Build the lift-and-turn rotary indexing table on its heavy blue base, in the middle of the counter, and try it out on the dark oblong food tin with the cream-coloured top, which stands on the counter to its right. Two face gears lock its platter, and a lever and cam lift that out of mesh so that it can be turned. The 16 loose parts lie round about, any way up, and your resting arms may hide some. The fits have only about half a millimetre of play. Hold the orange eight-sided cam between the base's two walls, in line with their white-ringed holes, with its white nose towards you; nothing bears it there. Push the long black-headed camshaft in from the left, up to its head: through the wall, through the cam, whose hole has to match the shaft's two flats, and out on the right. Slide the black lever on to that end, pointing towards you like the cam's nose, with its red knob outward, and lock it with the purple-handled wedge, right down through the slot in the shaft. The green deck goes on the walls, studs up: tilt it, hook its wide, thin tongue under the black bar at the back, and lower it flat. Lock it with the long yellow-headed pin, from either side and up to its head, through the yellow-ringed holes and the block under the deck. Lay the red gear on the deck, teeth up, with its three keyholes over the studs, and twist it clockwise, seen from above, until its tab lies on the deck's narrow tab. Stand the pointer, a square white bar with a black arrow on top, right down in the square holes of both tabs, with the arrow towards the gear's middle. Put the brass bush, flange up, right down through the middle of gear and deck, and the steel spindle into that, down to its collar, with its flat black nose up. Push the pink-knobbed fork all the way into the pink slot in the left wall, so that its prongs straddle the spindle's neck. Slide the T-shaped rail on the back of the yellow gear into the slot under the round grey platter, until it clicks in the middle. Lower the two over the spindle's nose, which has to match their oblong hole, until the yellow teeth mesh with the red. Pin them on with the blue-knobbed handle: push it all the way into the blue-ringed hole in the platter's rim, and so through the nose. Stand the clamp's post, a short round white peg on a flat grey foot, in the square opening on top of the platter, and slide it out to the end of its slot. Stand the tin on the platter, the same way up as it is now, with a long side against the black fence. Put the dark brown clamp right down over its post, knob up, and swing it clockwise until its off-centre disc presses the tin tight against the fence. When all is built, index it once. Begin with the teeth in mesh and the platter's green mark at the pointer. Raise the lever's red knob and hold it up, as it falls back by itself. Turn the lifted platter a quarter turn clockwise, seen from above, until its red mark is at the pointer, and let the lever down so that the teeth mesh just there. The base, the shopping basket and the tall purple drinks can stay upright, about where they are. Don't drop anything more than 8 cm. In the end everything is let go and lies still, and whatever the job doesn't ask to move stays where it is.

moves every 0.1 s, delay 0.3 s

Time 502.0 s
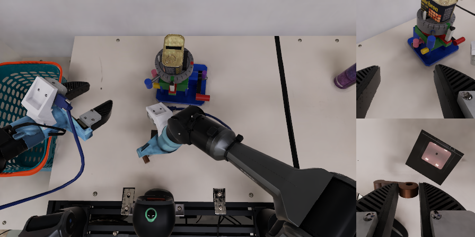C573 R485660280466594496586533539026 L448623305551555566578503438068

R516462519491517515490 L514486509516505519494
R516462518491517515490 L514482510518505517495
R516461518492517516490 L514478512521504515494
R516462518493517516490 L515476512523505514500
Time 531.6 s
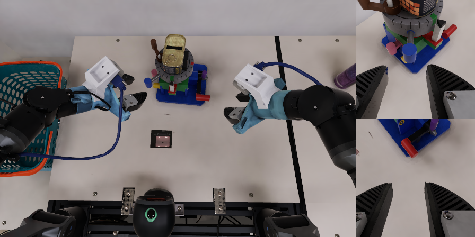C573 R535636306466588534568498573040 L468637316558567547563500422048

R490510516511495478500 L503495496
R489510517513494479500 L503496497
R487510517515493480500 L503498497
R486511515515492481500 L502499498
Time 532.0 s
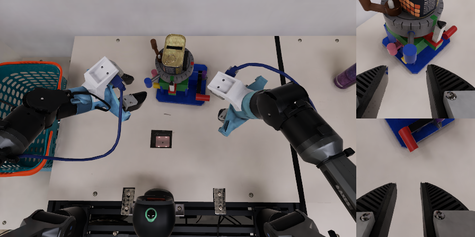C573 R532642307487593534559479578030 L468637316558566548563500423048

R486512513516491482500
R484512513517490484500
R483512513518488485500
R481512513517487488500
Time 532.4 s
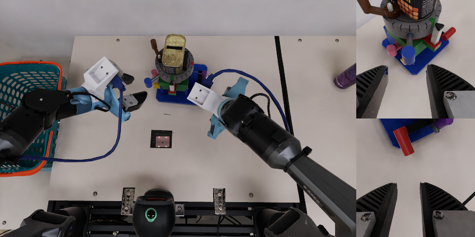C573 R529645309504590544547459578029 L469636316558566548563501422048

R481511512516486491500
R482509510513488494500
R483507507510490496500
R484506505508491498500
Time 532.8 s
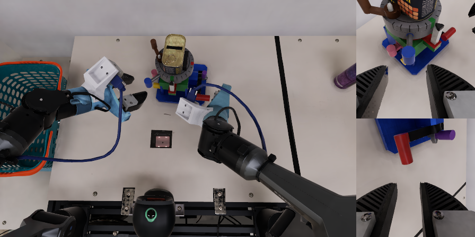C573 R525650311515579559529439574029 L469636316558566548563501422048

R485506504506491498500
R486507503506491499500
R485507503505491499500
R485507502505492499500
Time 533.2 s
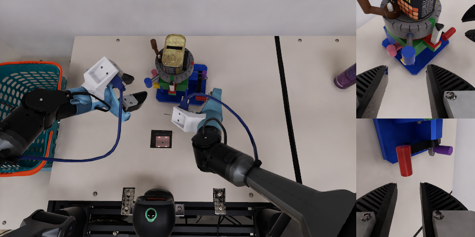C573 R521652313513570570516428568029 L469636316558566548563501422048

R487505502503494499500
R490504501502495500500
R492503500501497501500
R493503499
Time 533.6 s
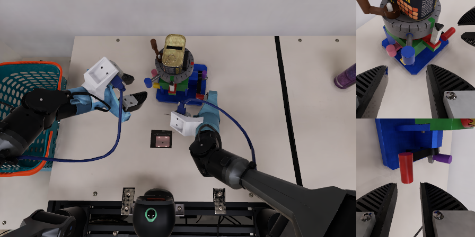C573 R519654313510566575510424565029 L469636316558566548563501422048

R493503499
R493503499
R494502500
R496502500
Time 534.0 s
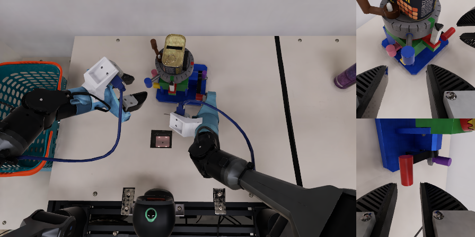C573 R518654313509565576509424564029 L469636316558566548563500422048

hold
hold
hold
hold
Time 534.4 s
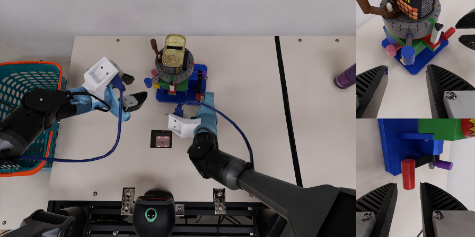C573 R517655313507565576508424564029 L469636316558566548563500422048

R502505511
R503510523501501501500
R503514529
R502514530
R501510518501500501493
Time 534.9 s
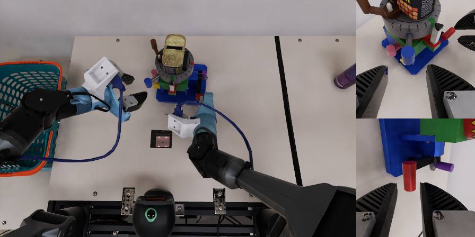C573 R517657314507565576508424565029 L469636316558566548563500422048

R500506507500499500493
R500501502
hold
R501488502501501501500
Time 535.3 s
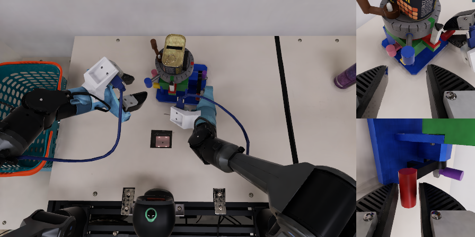C573 R518662321507565576507424565025 L469636316558566548563500422048

R501477504502502501500
R504472505502503501500
R506471507502503501500
R506471509503503501500
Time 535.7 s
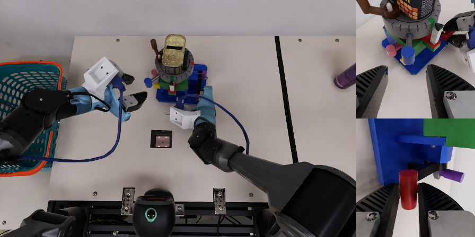C573 R517662321506565576507424565023 L469636316558566548563500422048

R506471511504503500500
R506470513505503500500
R507469514506503500500
R508465516507503500500
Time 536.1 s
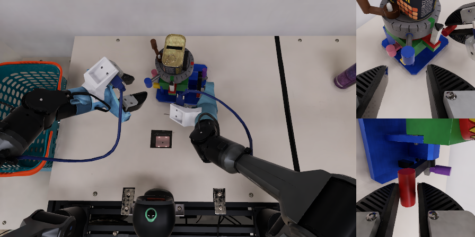C573 R518656321506565575508424565023 L469636316558566548563500422048

R509460518507503500500
R507458520507502501500
R505459520506502502500
R505462520506502502500
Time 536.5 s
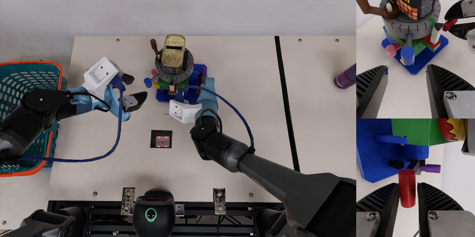C573 R517652323506565576507424564023 L469636316558566548563500422048

R506465520505502501500
R505473516505501500500
R504482511504501500500
R503489506502501500500
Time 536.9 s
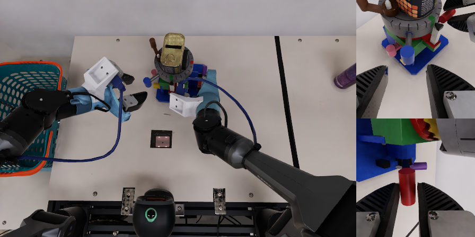C573 R518647326506564576507423564023 L469636316558566548563500422048

R502493504501501500500
R501495503500500500500
R501497501
R501499500499501500500
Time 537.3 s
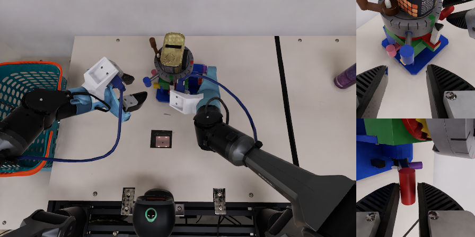C573 R518646327507564576506423564023 L469636316558566548563500422048

R500501500
R500501499499500500500
R500497502
R501494504501500501500
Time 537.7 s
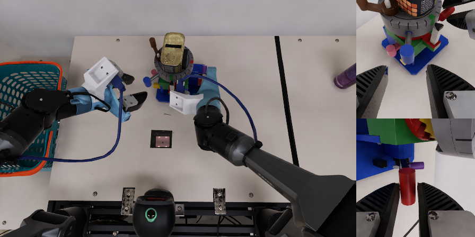C573 R518647326507565575506424565023 L469636316558566548563500422048

R500494503
R500494503
R500494504
R500494503
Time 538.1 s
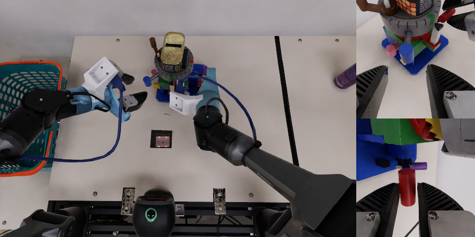C573 R518648326507566575506425566023 L469636316558566548563500422048

R500494503
R500494503
R500495503
R500495503
R500495503
R500495502
R500495502
R500496502
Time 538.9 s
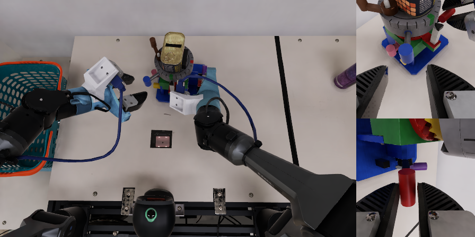C573 R518648326506566575506425566023 L469636316558566548563500422048

R500497501
R500498501
R500498500
hold
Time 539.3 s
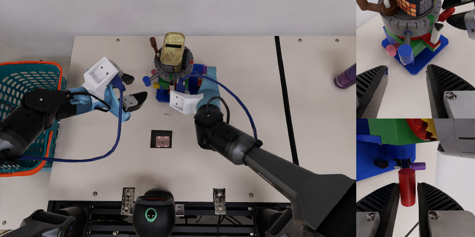C573 R518647327506566575506425566023 L469636316558566548563500422048

R500499499
R500500498
hold
hold
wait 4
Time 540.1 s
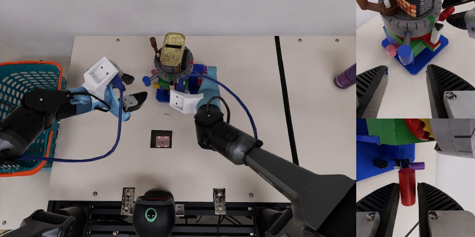C573 R518647327506566575507425565023 L469636316558566548563500422048

hold
hold
hold
hold
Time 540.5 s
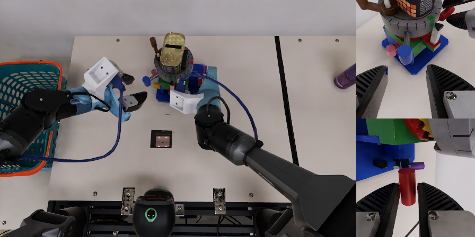C573 R518647327506565575507424565023 L469636316558566548563500422048

R500502499500501500500
R500504498
R500503498
R500503499
R500503499
R500503499
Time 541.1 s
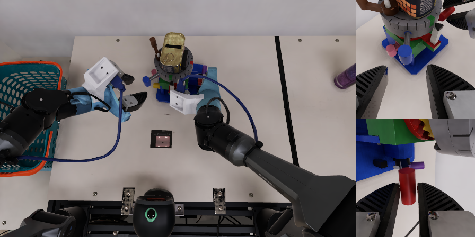C573 R518646326506565576508424565023 L469636316558566548563500422048

R500503499
R500503499
R500503499
R500503499
R500503499
R500502499
R500502500
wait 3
L505507506499503499500
L508512512499505498500
L510516515499506497500
L507514511499504497500
L507511509
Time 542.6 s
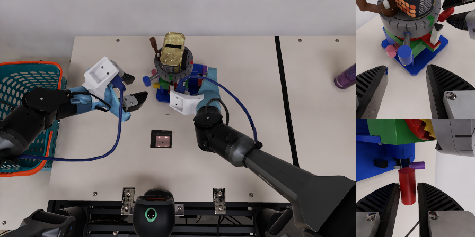C573 R518647326506565576508424564023 L470636317559565547561501421048

L508510508
L508509508499499500500
L507510507
L506509507
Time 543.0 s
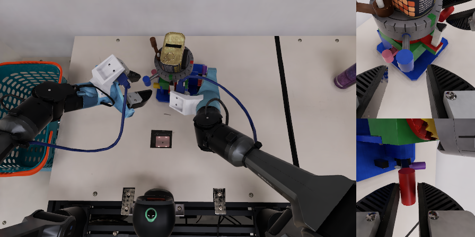C573 R518647326507565576508424565023 L472640320563564544557500418048

L505509507
L503506504
L501504501
L500504500
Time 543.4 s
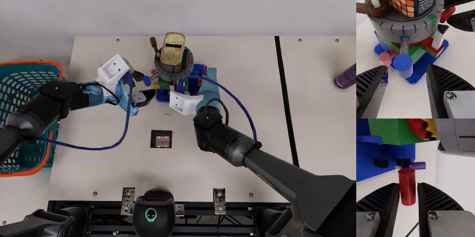C573 R518647326507565576508424565023 L475642321563564543557499418048

L499504501
L499504501
L499504501
L499504501
L499504501
L499504500
L499504499
L500504499
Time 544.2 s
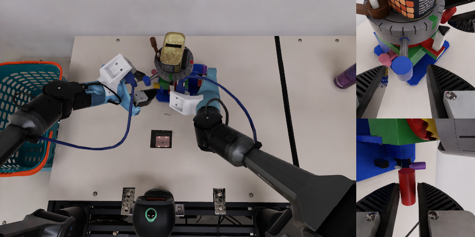C573 R518647326507565576508424565023 L475642322563564544557499418048

L500503499
L500502499
hold
L500501500500500500494
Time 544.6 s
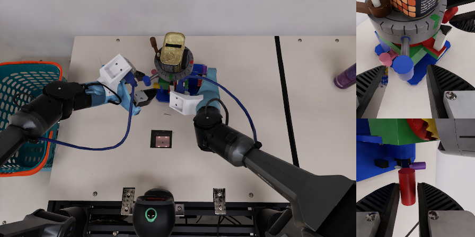C573 R518647326507565576508424565023 L475643322562565544558499419048

L500501500501500500494
L500500500501500500488
L500500500500500500488
L500499500500500500488
L500499500500500500488
L500499500500500500488
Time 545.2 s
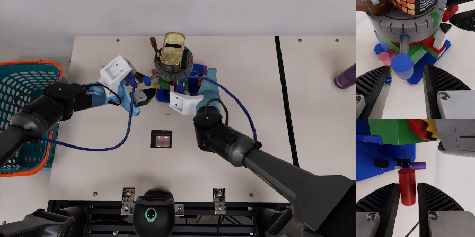C573 R518647326507565576507424565023 L475643322562564544558500419037

L500499500500500500488
L500499500500500500488
L500499500500500500489
L500499500500500500494
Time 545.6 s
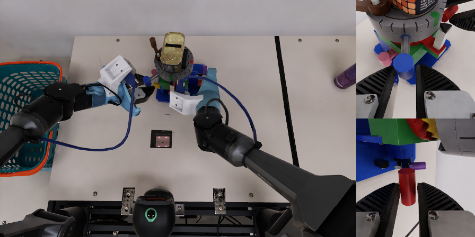C573 R518647326507565576507424565023 L475643322562564544558500419021

L500499500500500500494
L500499500500501500494
L500499500501501500504
hold
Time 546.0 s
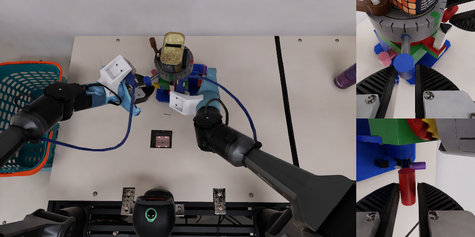C573 R518647326507565576507424565023 L475643321562564544559499419020

hold
L495501507499501500506
L491503514497502500500
L490503519497504500500
L489503522498503500500
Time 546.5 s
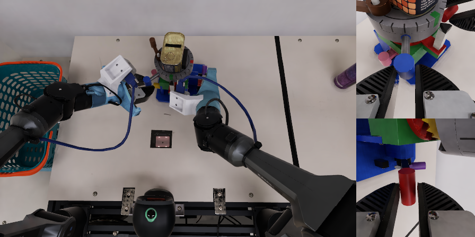C573 R518647326507565576507424565023 L475643322562565544558499419020

L491501524
L491501526499500500500
L493500528499499500500
L494500528499499499500
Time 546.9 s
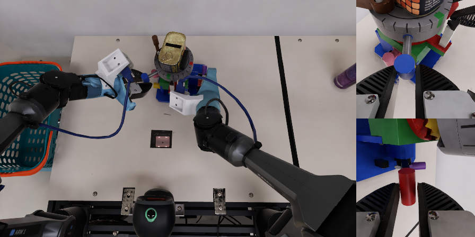C573 R518647326507565576507424565023 L473644325565566537551498414020

L496500526498500499500
L497500526498500499500
L498500525498501500500
L500500523
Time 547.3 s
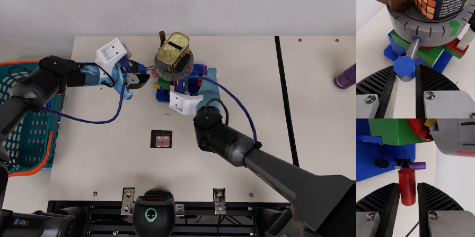C573 R518647326507565576507424565023 L472644333566566536549498413020

L504500521499502500500
L508500521499502499500
L509500522499502499500
L510500522
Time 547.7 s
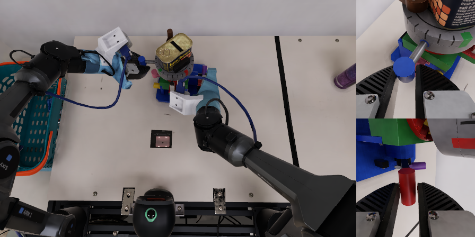C573 R518647326507565576507424565023 L472644339567567532545497411020

L512500521499501500500
L513500520499501500500
L514500518499501500500
L514500516498502499500
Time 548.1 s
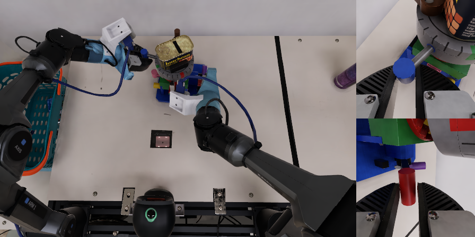C573 R518647326507565576507424565023 L474644346568567530542498409021

L511500511
L510500508
L511500507499500499500
L512500508
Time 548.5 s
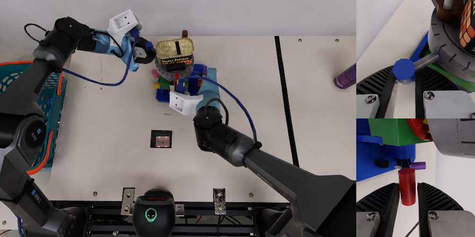C573 R518647326507565576507424565023 L477645352568568527539497408020

L513500508499500499500
L511496507500499499500
L509493505502498498500
L507493503502498498500
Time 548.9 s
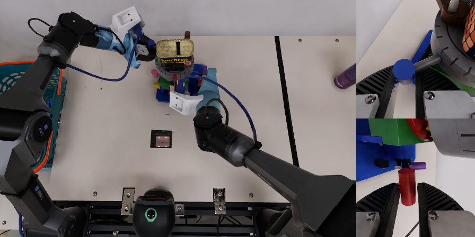C573 R518647326507565576507424565023 L479645354568568525537497407020

L507494503501498498500
L507494503501498498500
L507494503501498498500
L507494503501498498500
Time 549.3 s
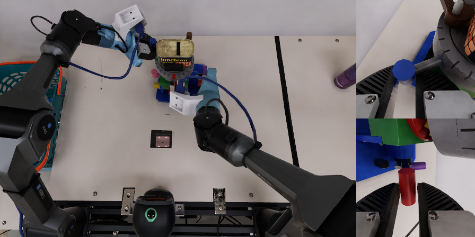C573 R518647326507565576507424565023 L480645354568569525537498407020

L507494503501498498500
L506495502
L505495501
L504495500
L503496500
L502497499
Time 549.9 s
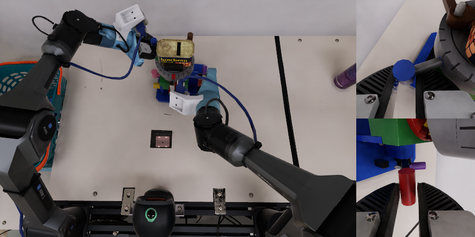C573 R518647326507565576507424565023 L481644355568568527538498407020

L501497499
L500498498
L500498498
L499498498
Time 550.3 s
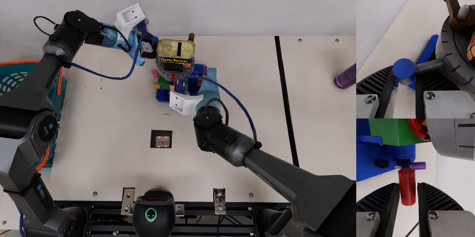C573 R518647326507565576507424565023 L482644356568568528539498408020

L499498498
L499498499
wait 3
R500503498 L500505500
R500505496 L500512499499501500500
R500509494 L500513500
R500513491 L499514499
R500517490 L499515499
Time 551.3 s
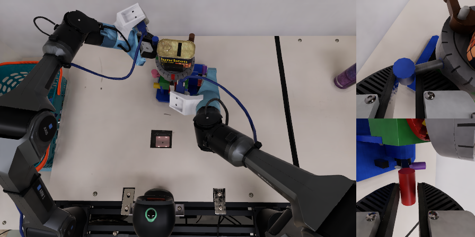C573 R518647326507565576508424565023 L482644356569567528539498408020

R501519489 L499516500
R502520490 L499511500
R502520491 L499505500500500500500
R502515494 L499504500
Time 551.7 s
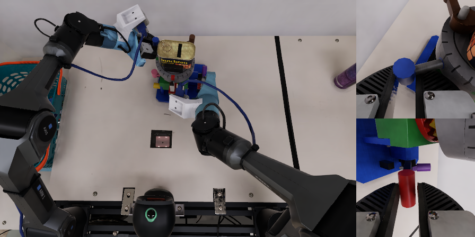C573 R517650324506565576508424564023 L482645355569567528539498408020

R502514495 L499504501
R502514495 L499503501
R502516494 L499503501
R502514494 L499503501
